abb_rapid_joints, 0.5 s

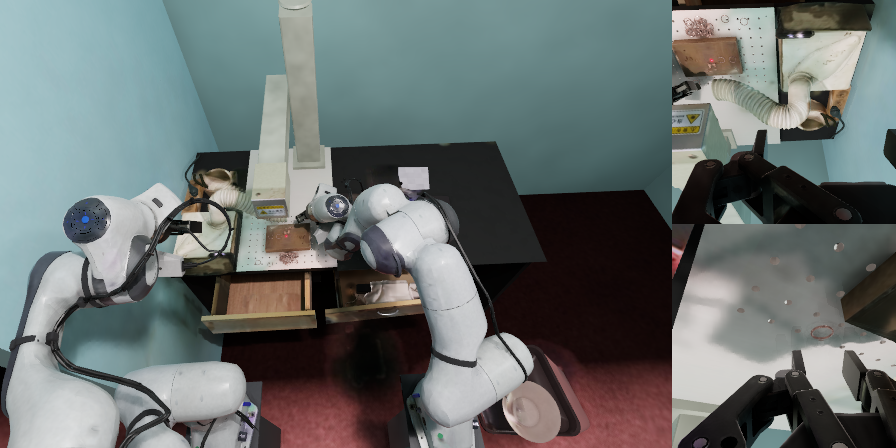R joints 26 48 -3 -103 -37 190 31, 668 70 36, 52 31 -80, -51 86 0, 35. L joints 1 -64 7 -159 6 127 4, 354 360 425, 52 3 -85, 1 100 4, 88. Camera -139 -8 1150, 56 -2 -83, -4 -100 0
T_ROB_R: MoveAbsJ [25.6,48.3,-2.7,-102.6,-37.1,190.2,31.3], vmax, fine, tool0;
T_ROB_R: g_MoveTo 35.1;
T_ROB_L: MoveAbsJ [1.1,-64.0,7.2,-159.4,6.1,127.2,4.4], vmax, fine, tool0;
T_ROB_L: g_MoveTo 88.4;

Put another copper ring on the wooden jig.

T_ROB_R: MoveAbsJ [25.9,52.0,-2.9,-99.7,-36.7,190.7,31.0], vmax, fine, tool0;
T_ROB_R: g_MoveTo 34.8;
